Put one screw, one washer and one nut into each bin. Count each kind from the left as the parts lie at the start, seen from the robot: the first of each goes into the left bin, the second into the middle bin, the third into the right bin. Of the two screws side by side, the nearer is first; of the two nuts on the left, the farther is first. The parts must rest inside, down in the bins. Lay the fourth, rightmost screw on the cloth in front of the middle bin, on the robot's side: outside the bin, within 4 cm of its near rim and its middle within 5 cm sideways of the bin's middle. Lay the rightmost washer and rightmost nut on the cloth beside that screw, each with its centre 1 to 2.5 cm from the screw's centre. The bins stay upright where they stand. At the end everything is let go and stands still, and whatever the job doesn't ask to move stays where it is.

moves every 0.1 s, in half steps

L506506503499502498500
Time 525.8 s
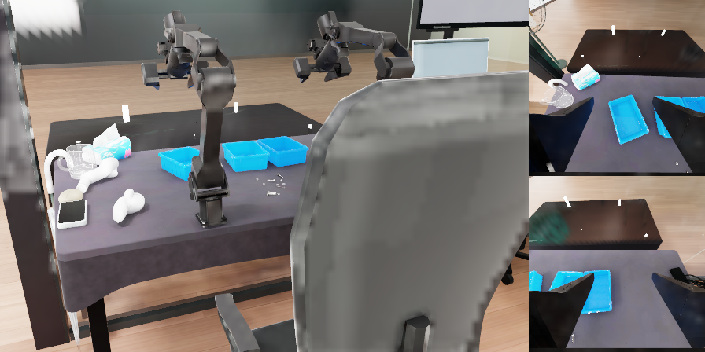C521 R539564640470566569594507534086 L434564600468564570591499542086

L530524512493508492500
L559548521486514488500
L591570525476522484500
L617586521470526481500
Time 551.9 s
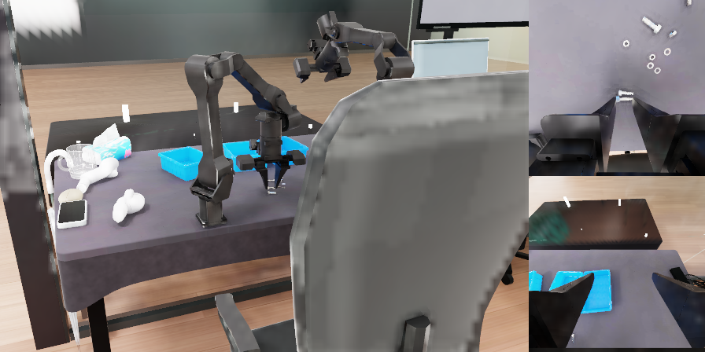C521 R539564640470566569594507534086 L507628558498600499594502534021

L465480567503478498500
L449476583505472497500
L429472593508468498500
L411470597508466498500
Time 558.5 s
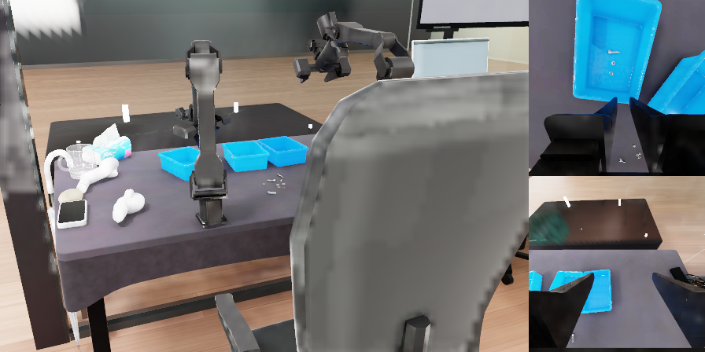C521 R539564640470566569594507534086 L459613597497600508566496575018

L632540476491578505500
L651546460491590505500
L654550439489598504500
L639548425489596504500
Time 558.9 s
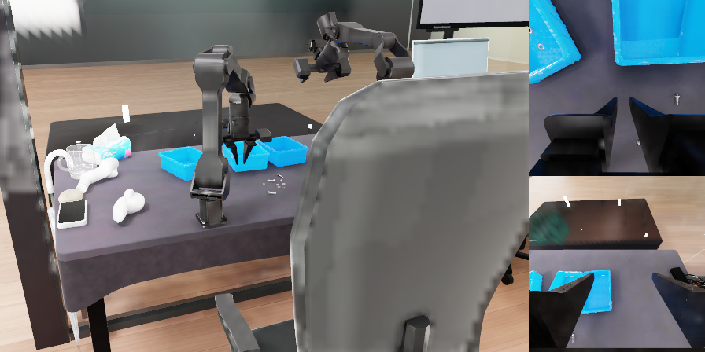C521 R539564640470566569594507534086 L485621589498600503595501531018

L614542421491586505500
L582534431493568504500
L550520454497542502500
L519506482500518500500
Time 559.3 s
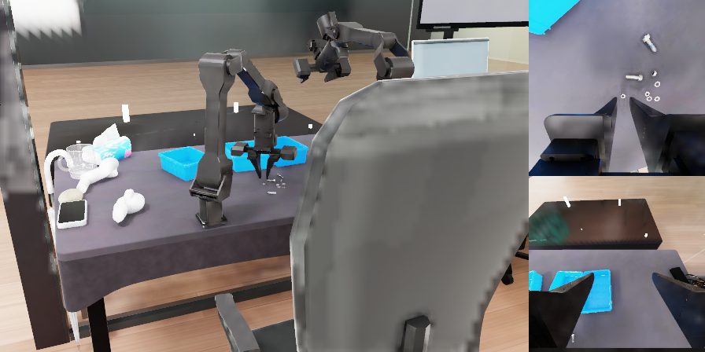C521 R539564640470566569594507534086 L502628574497600499598503481018

L503500498
hold
hold
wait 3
L500506500500502500500
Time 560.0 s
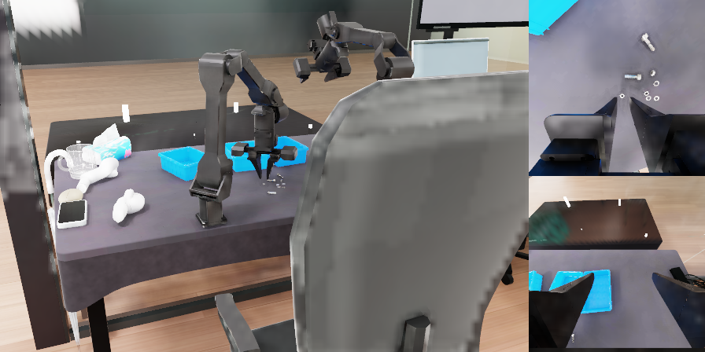C521 R539564640470566569594507534086 L502628574497600500598503480018

L500512500500506500500
L500516500498508501500
L500516500498508501500
L498514501500506500500
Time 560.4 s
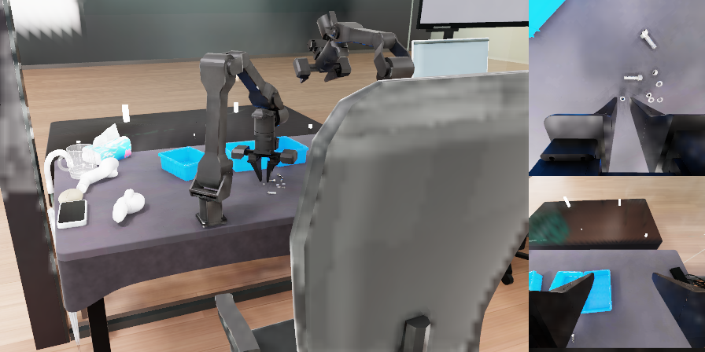C521 R539564640470566569594507534086 L502630574497600499597503476018

L498512501
L500510500
L500508500
L500504500500502500487
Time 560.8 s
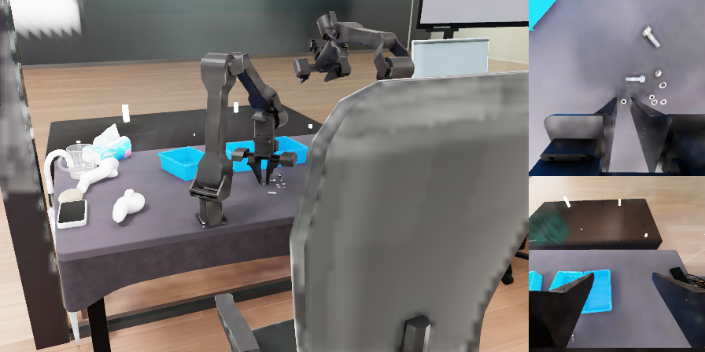C521 R539564640470566569594507534086 L502632574497600500597503475012

L500502500500502500487
hold
hold
L498490497
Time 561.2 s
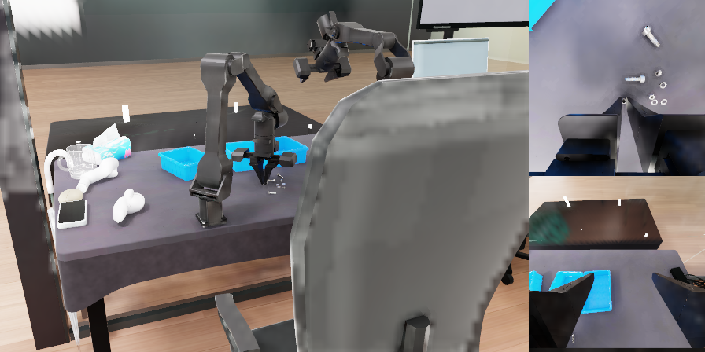C521 R539564640470566569594507534086 L502632574497600500597503474004

L499478498
L500474500500500500507
L501484502
L501494502
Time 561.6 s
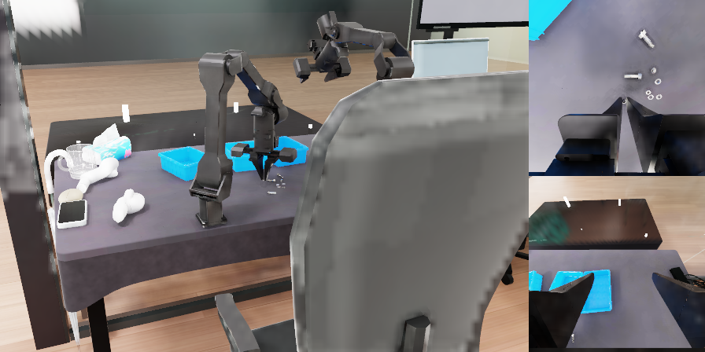C521 R539564640470566569594507534086 L502629574497600500597503474005

hold
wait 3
L500492516503502498500
L493472560511504496500
L482450611522506494500
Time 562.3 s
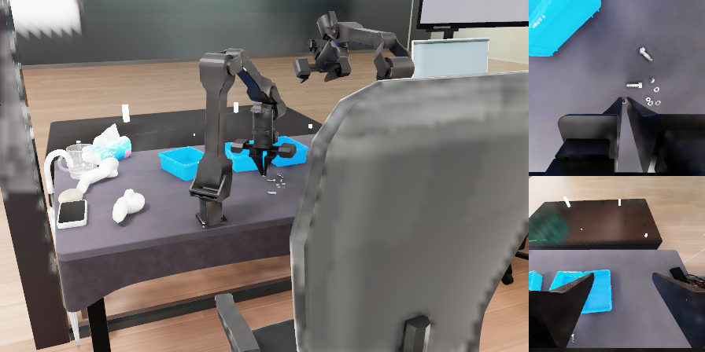C521 R539564640470566569594507534086 L501626582499600505596502473005

L465430641529508494500
L451424641530508496500
L445430619527506498500
L457454577517504501500
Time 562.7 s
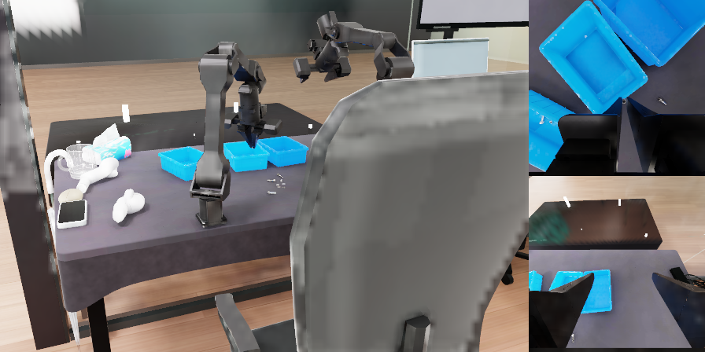C521 R539564640470566569594507534086 L492613608502597523595505469005

L482482532508502502500
L497496506
hold
hold
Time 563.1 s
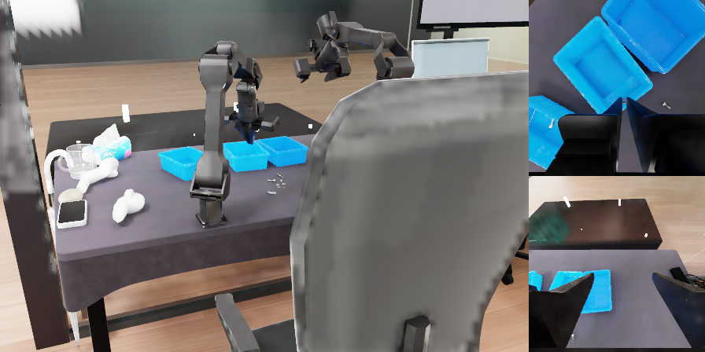C521 R539564640470566569594507534086 L491612610502597525595506468005

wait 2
L497510506496500500500
L496520514491500501500
L494524517489500502500
L495526515489500504500
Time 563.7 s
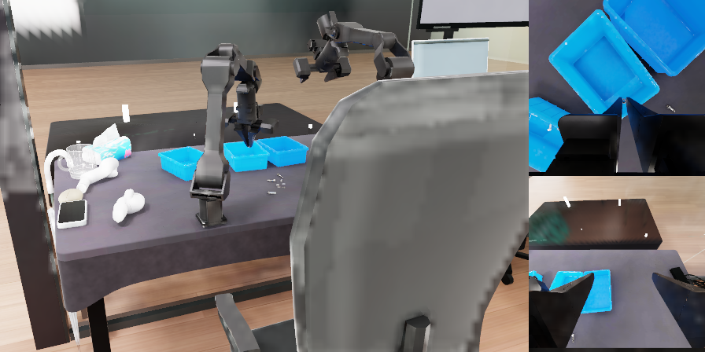C521 R539564640470566569594507534086 L490615612501598520595505468005

L496524516490500503500
L494524517490500503500
L496524516489502502500
L495516512492500502500
